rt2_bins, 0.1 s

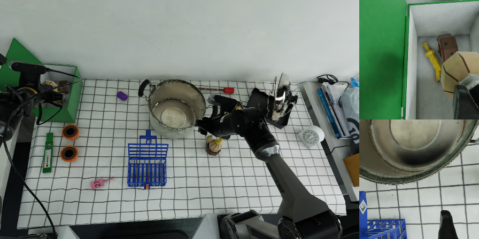R 293 -222 199, 31 14 -94, -15 -97 -19, 49. L 454 301 195, 69 3 -73, -8 -99 -12, 25. Camera -1 12 864, 44 -19 -88, -10 -98 16

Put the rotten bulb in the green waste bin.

0 123 119 128 121 127 129 134 131 129 120 126 131 131 255
